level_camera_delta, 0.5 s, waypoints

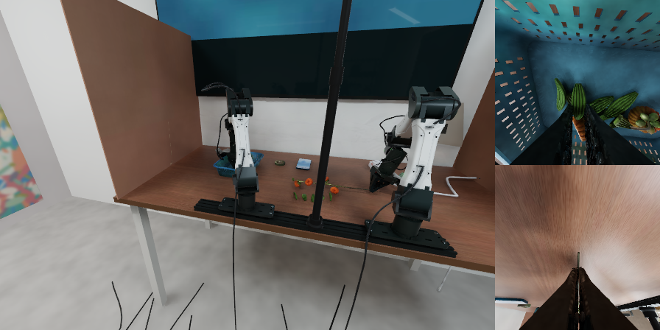R 553 438 778, -31 95 5, -16 0 -99, 1. L -63 428 996, 1 100 -5, 26 4 96, 17. Camera 459, 0 38 92, 100 0 0

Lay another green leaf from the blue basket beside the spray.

R500500500500500500499 L529413498504541500497
